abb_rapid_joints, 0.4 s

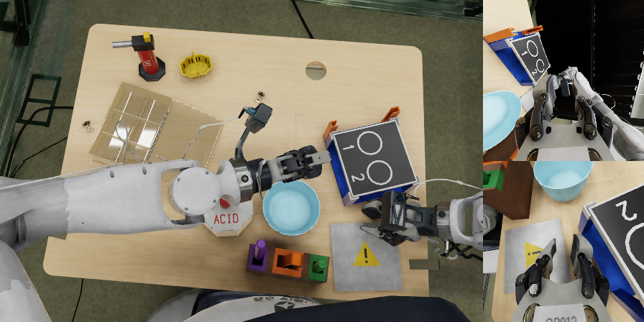R joints -71 -22 37 -92 -58 -54 -3, 318 -192 27, 3 83 -56, 99 -10 -9, 28. L joints 29 -51 10 -107 -49 -9 9, 393 -72 202, 39 -90 -20, -10 -25 96, 31. Camera 125 50 1030, 29 2 -96, 8 -100 0
T_ROB_R: MoveAbsJ [-70.9,-22.2,37.3,-92.4,-58.1,-54.5,-3.1], vmax, fine, tool0;
T_ROB_R: g_MoveTo 27.5;
T_ROB_L: MoveAbsJ [28.7,-50.6,10.1,-106.8,-49.1,-9.3,8.6], vmax, fine, tool0;
T_ROB_L: g_MoveTo 31.2;

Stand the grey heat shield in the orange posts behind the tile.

T_ROB_R: MoveAbsJ [-66.9,-22.0,31.5,-91.4,-58.9,-52.9,-5.7], vmax, fine, tool0;
T_ROB_R: g_MoveTo 28.4;
T_ROB_L: g_MoveTo 32.1;
